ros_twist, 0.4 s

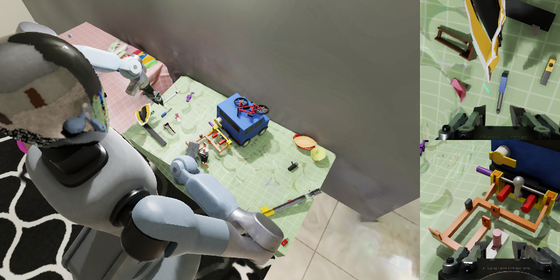R 411 29 101, 63 28 -72, 38 -92 -3, 33. L 473 404 103, 28 -11 -95, -23 95 -18, 31. Camera -15 -393 1122, 41 36 -84, 67 -75 0

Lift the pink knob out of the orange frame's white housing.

right_twist: {linear: {x: 0.000, y: 0.000, z: 0.000}, angular: {x: 0.00, y: 0.00, z: 0.00}}
right_gripper: {position: 0.034}
left_twist: {linear: {x: -0.022, y: 0.083, z: -0.029}, angular: {x: 0.22, y: 0.01, z: -0.30}}
left_gripper: {position: 0.032}
